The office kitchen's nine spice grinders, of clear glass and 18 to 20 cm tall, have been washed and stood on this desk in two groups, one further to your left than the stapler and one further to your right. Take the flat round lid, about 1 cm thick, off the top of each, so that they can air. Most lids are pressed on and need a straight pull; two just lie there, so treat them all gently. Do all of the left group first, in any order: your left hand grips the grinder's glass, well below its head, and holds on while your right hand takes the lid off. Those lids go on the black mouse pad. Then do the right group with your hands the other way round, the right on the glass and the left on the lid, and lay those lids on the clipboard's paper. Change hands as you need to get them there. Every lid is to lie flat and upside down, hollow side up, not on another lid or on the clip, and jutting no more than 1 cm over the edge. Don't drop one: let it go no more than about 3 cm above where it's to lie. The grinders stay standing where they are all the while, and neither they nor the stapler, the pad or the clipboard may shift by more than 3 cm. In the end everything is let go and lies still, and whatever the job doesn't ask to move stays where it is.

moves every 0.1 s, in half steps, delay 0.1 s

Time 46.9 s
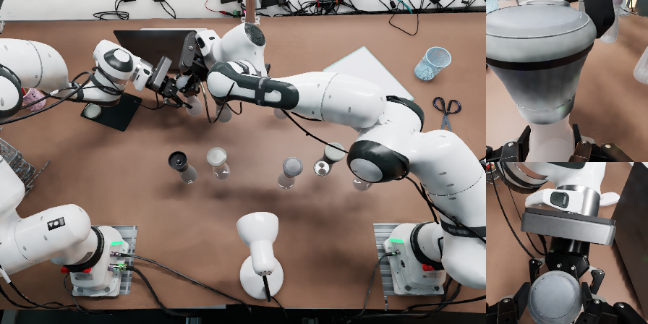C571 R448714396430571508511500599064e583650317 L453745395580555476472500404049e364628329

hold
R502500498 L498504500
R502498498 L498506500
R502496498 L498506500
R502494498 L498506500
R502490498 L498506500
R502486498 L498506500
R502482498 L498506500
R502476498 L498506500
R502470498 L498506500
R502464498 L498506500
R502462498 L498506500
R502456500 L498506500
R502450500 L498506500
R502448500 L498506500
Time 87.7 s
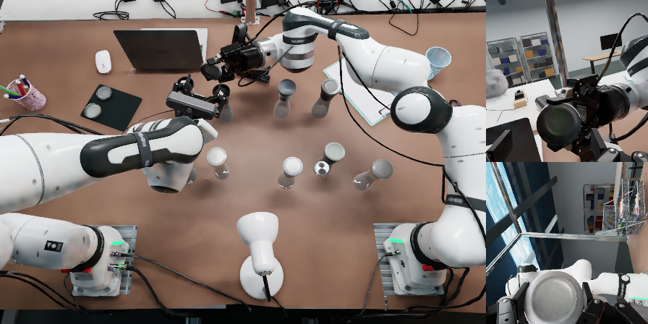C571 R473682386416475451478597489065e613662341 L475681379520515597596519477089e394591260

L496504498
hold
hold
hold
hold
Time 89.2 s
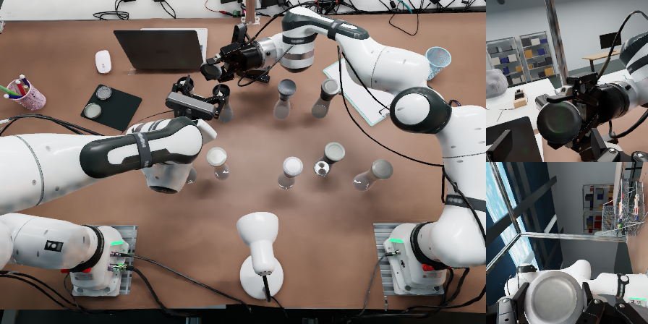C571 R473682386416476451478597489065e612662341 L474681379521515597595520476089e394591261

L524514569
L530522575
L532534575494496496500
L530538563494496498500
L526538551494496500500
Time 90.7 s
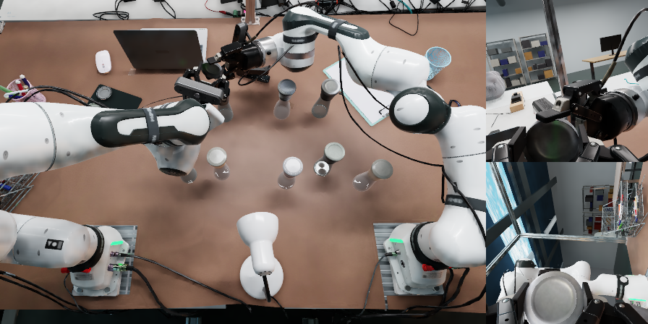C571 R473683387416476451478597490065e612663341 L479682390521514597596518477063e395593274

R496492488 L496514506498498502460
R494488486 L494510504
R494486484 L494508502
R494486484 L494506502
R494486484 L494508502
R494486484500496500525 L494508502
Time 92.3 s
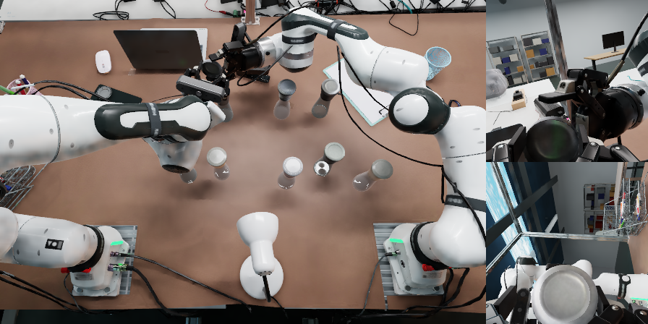C571 R473681386417475451478597489089e612663341 L479684393519515597596519478063e396593278

R500504496 L500498490
R518508507 L493494470
R535514519 L488490448
R551516528504498500500 L476486425496498500490
R561514532506496502500 L463482411492496500490
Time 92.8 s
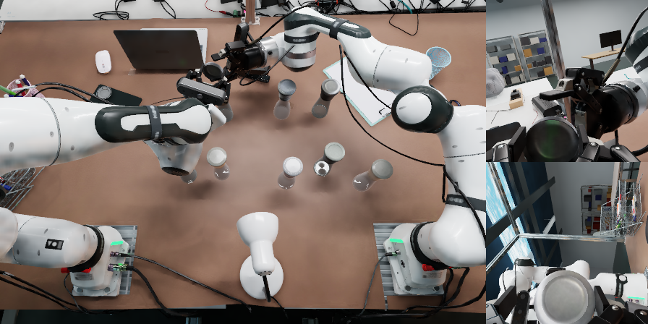C571 R475683388416477451480597490089e614662342 L480685390521516596595519476063e396593276

R555508520512492502500 L443484416484490502490
R544508507518490501500 L428484430480486503490
R526506495524488499500 L413492455474482505490
R514504484528486499500 L403504477470480507490
R504502484524488501500 L416502493478484505490
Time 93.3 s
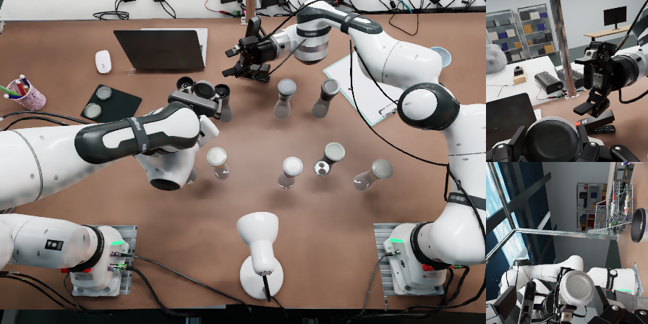C571 R485685392417482448481598496089e618661343 L472688376515533593596517478063e394591260

R499502480526488501500 L416514507476484505490
R495506478528488501500 L414526511472482507490
R493508476526488501500 L420528514472484507490
R493506476526488501500 L415530519472484507490
R493506476528488501500 L413532521472484507490
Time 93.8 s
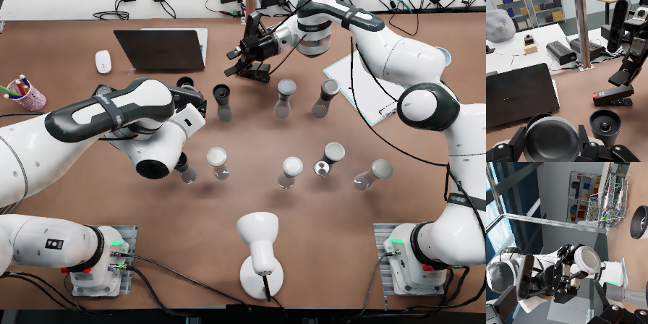C571 R486684389419491441484598508089e616659342 L457695377504553585597518484063e391591256

R493506476528488501500 L415534519472484507490
R493506476528488501500 L413538519470486505490
R493506474528488501500 L413544521468486505490
R493506474528486501500 L411552521468486505490
R495506478520488501500 L437542518476490503490
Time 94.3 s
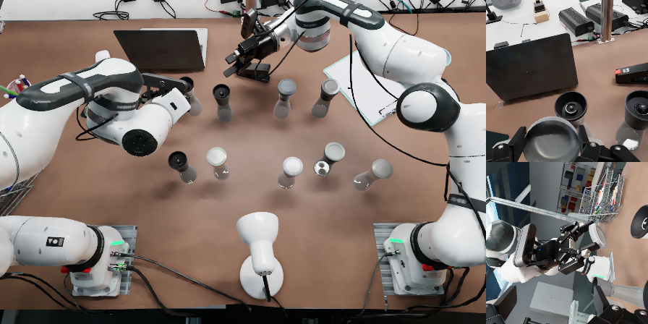C571 R485683387422500438485597519089e615657341 L443701379495566575598519489063e390591258

R495506480520488501500 L439548516474492503490
R495508480522488501500 L437552516472492501490
R495508478524488501500 L425558520468490503490
R495506482520490501500 L439548518476492501490
R495506480522490501500 L435550518474492499490
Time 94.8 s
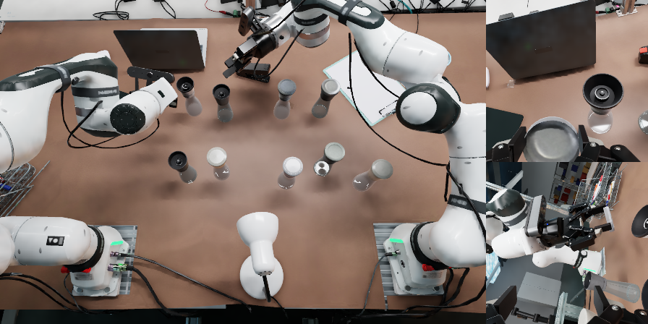C571 R485683384424508435485595529089e613654340 L429709382489578562598520492063e388591264

R495506478522488501500 L433552516472492499490
R495508476524486501500 L423556516470492499490
R495508478520488501500 L438544514478494499490
R495508478520488501500 L436548512476494497490
R495508478522488501500 L432548510474494495490
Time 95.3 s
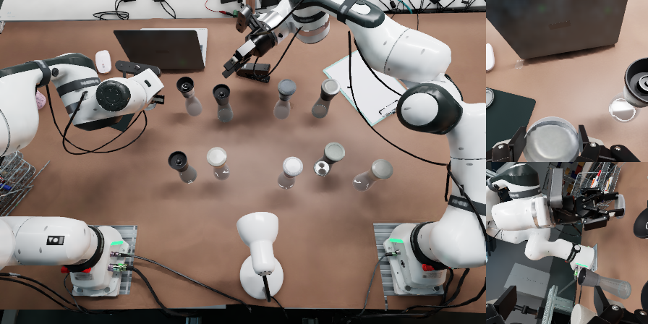C571 R485682382427515434486592537089e613652339 L418716384487585550598519494063e386591270

R495508476524488501500 L422552510472494495490
R495508474524486499500 L412554509472494495490
R495508472524486499500 L410556507472492493490
R495508472524486499500 L416552505474494493490
R495508470524486499500 L416552503474494493490
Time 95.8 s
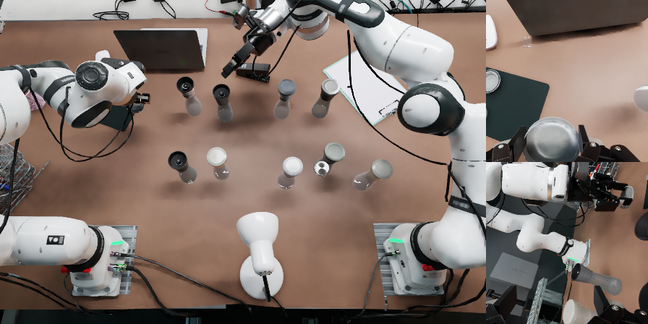C571 R485682380430525433485587548089e611648338 L402724385488593534599514495063e384591276

R497508470524486499500 L416550503474494491490
R497510470524486499500 L418548505474494491490
R497510470526486499500 L418552505474494491490
R495510472526486499500 L418558505472494491490
R493510472528486497500 L420564506470496489490
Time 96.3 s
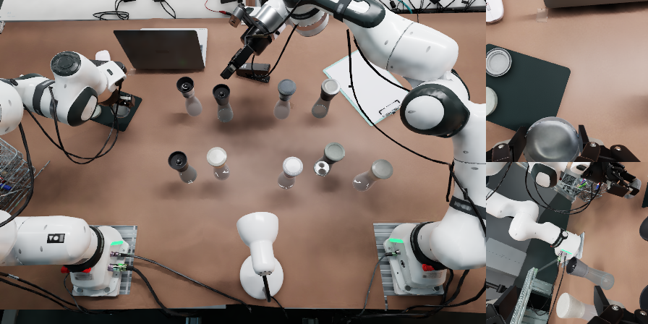C571 R485681376434533433484581556089e611644336 L388731384493597522600508497063e382593282

R491510478522490499500 L442552508478498491490
R491510478522490499500 L448562508478498491490
R493512480522490499500 L454570507478496491490
R493514480524488499500 L456576503476496491490
R493512482522490499500 L464576505480496493490
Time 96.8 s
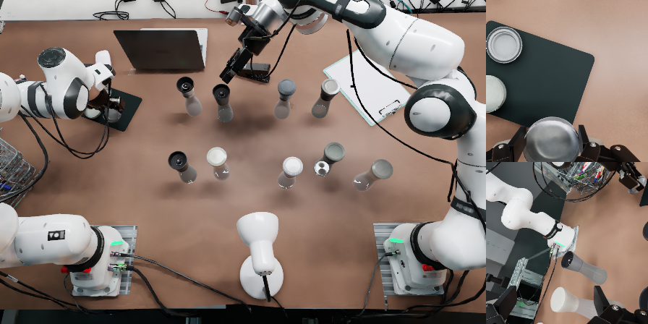C571 R485680374437542434483575564089e610640334 L377741383497599510600503498063e379596292

R490510484518490499500 L476572507482498493490
R490510486516492500500 L486562508486498496490e498534566
R492512488514492500500 L492552508488498496490e502530554
R492514490512492500500 L494538508490498498490
R492512490510492500500 L498530506494500498490
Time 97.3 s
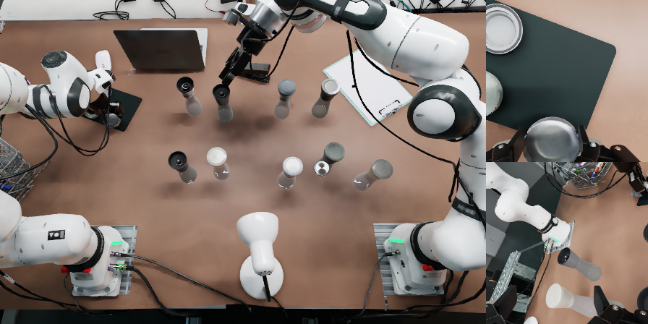C571 R485680372440547436482570569089e610637332 L373751383499600502600501500063e377600302

R490512490510494500500 L500526506
R490510490510494502500 L500526504
R490508492510494500500 L498528506
R494506494508496500500 L498530506
R496502498506496500500 L498530506
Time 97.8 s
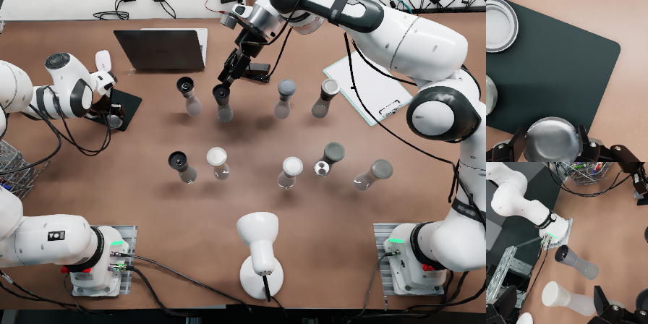C571 R484682370442551437480566572089e609636331 L373755383499600501600501500063e377602305

L498526508
R502498504 L498520508
R502498504 L498514508
R500498504 L498512508
L498510506
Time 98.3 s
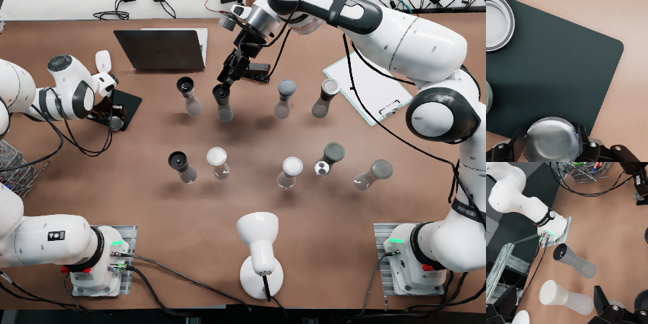C571 R484682371442552437479565573089e609636331 L373757383499600501600501500063e377603306

L498510506
L500508502
L500506500
hold
hold
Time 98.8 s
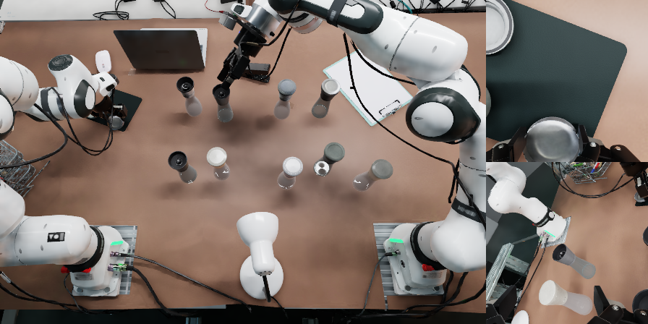C571 R484682371442552437479565573089e609636331 L373758384500600501600500500063e377604308

L500496498
L500496498
L500496498
L500496498
L500496498
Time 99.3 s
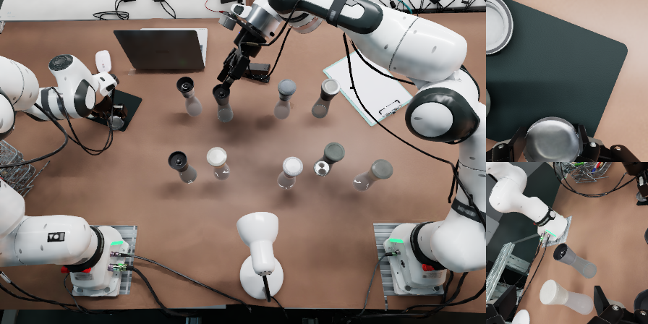C571 R484682371442552437479565573089e608636331 L373759384500600500600500500063e377604308

L500496498
L500496498
L500496498
L500496498
L500496498
L500500504
L500504508
L500506512
L500510514
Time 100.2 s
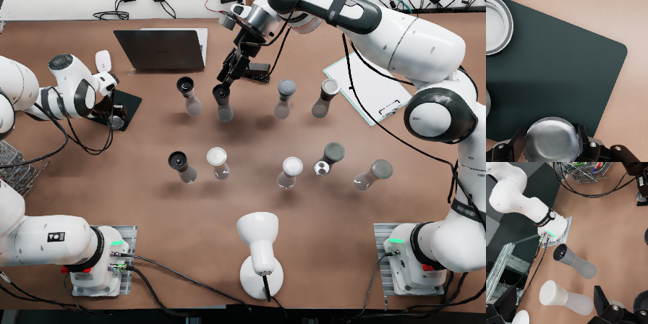C571 R484682371442552437478565573089e608637331 L373758384500600500600500500063e377604308

L500510512498500500514
L500512508498500500513
L500514506498500500513
L500514506500500500509
L500516506
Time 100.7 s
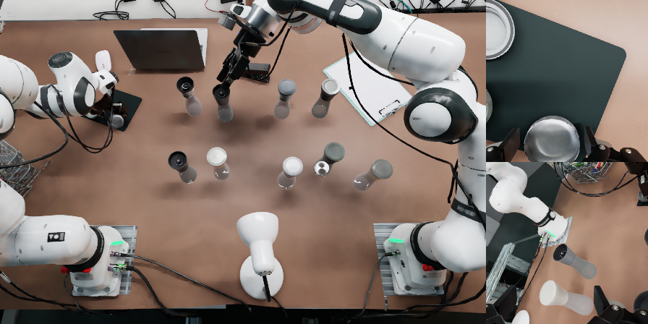C571 R484682371442552437478565573089e608637331 L373758385500600500600500500076e377605309

L500516506
L500514506
L500512506
L500508506
L500502504
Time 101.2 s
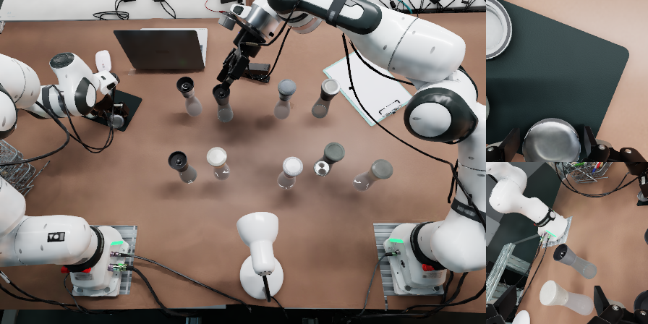C571 R484682371442552437479565573089e608637331 L373759385500600499600500500075e377605310

hold
L500474500
R502500498502498502500 L500452500
R502502494506494504500 L508424494502500500500
R502506490508492506500 L516398484504502498500
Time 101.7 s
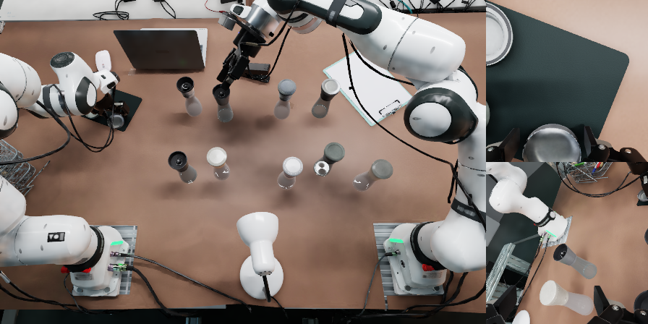C571 R483682371442552437479565573089e608637331 L373759387500600501600500500075e377605310

R502506490508492506500 L517406478
R504510486510490508500 L535404465504502496500
R505514482512486508500 L550410449504504496500
R507518480512486510500 L560416442502504494500
R507518478514486510500 L570418436502504494514
